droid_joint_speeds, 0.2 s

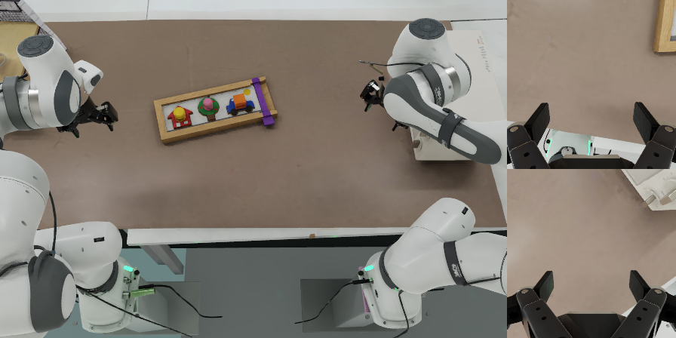R joints 44 -42 -31 -146 -21 108 72, 357 -365 207, 0 0 -100, -69 -72 0, 87. L joints 3 -43 -10 -151 -8 110 -7, 330 410 207, 0 0 -100, 20 -98 0, 88. Camera -241 -13 1200, 42 0 -91, -1 -100 0

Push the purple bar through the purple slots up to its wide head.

done
